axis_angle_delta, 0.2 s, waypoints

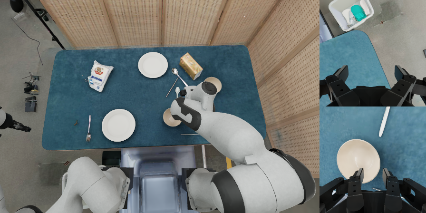R 369 -139 117, -4 20 -98, 21 -96 -20, 36. L 262 704 192, -1 0 -100, 32 95 0, 85. Camera 72 4 1107, 32 -1 -95, 1 -100 1

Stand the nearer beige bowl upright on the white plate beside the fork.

right position: 0.9 -0.9 -1.4; rotation: 0.81 0.29 0.51 2.5; gripper: 3.6
left position: 0.0 0.0 0.0; rotation: 0.91 -0.33 0.27 0.3
